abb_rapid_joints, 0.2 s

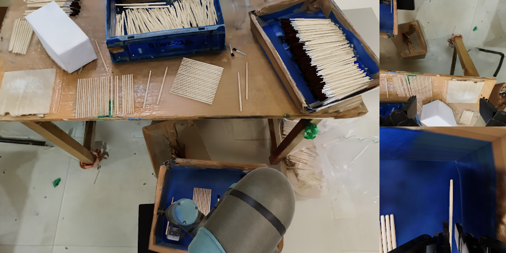R joints 133 -36 122 -187 -84 60, 274 101 37, 7 21 -97, 26 94 22, 12. L joints 73 -127 112 -104 -82 -14, 375 435 676, 49 0 -87, 0 100 1, 88. Camera 181 35 1177, 38 -4 -92, -11 -99 0
T_ROB_R: MoveAbsJ [132.7,-35.7,121.7,-187.3,-83.9,59.5], vmax, fine, tool0;
T_ROB_R: g_MoveTo 12.2;
T_ROB_L: MoveAbsJ [73.1,-126.6,111.6,-103.6,-82.0,-14.1], vmax, fine, tool0;
T_ROB_L: g_MoveTo 87.6;

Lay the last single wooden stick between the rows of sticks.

T_ROB_R: MoveAbsJ [133.0,-34.5,120.5,-187.3,-84.0,59.9], vmax, fine, tool0;
T_ROB_R: g_MoveTo 12.1;
